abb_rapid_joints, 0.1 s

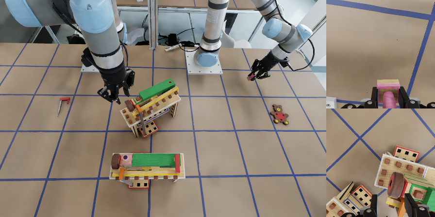R joints 104 -78 78 -92 -90 145, 549 -101 333, 2 1 -100, -76 65 -1, 41. L joints -16 -82 -132 -70 83 -23, 236 617 107, 4 -26 -97, 99 16 0, 31. Camera 869 24 809, -50 5 -87, 2 100 4
T_ROB_R: MoveAbsJ [103.6,-77.7,77.5,-92.0,-89.7,144.6], vmax, fine, tool0;
T_ROB_R: g_MoveTo 40.7;
T_ROB_L: MoveAbsJ [-15.7,-82.0,-131.9,-69.7,83.1,-23.5], vmax, fine, tool0;
T_ROB_L: g_MoveTo 30.8;

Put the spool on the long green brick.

T_ROB_R: MoveAbsJ [102.4,-79.0,80.0,-93.1,-89.4,139.4], vmax, fine, tool0;
T_ROB_R: g_MoveTo 40.5;
T_ROB_L: MoveAbsJ [-16.8,-78.9,-130.7,-73.6,82.8,-24.6], vmax, fine, tool0;
T_ROB_L: g_MoveTo 0.2;
